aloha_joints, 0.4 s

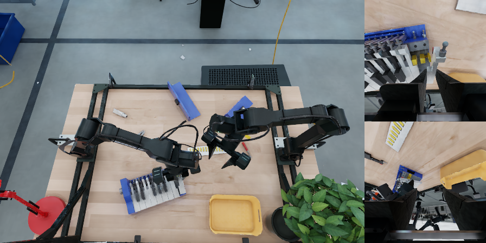R joints 0 86 72 -52 -27 133, -80 -118 188, -46 37 -81, -61 -79 -1, 54. L joints -10 119 93 -50 13 -115, -126 24 81, -27 -19 -94, 24 -96 13, 17. Camera -293 -2 1013, 42 2 -91, 1 -100 -2
[-0.181, 2.075, 1.630, -0.869, 0.234, -2.009, 0.21, 0.001, 1.505, 1.254, -0.901, -0.477, 2.329, 0.68]

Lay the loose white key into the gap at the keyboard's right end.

[-0.145, 2.106, 1.659, -0.918, 0.358, -2.096, 0.02, 0.001, 1.505, 1.254, -0.901, -0.477, 2.329, 0.69]
